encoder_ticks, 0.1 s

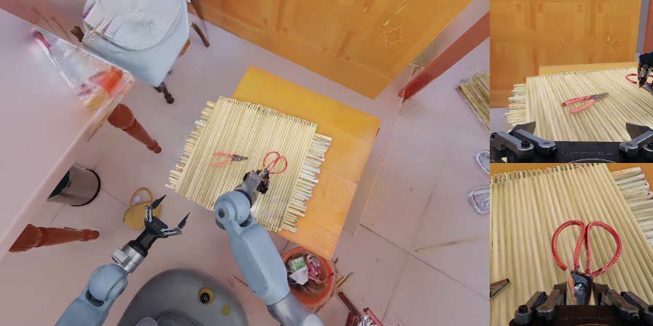R joints -1 81 -39 73 103 -22 76, 674 5 63, 62 -8 -78, -13 -99 0, 30. L joints 95 -80 -34 -128 -9 15 4, 427 219 121, 96 -12 -26, -13 -99 -2, 104. Camera 460 -28 958, 23 13 -96, 47 -88 0
2040,2966,1603,2877,3220,1792,2909,30,3126,1141,1657,588,1944,2222,2092,104

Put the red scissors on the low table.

2067,2907,1574,2889,3246,1789,2857,0,3126,1141,1657,588,1944,2222,2092,104
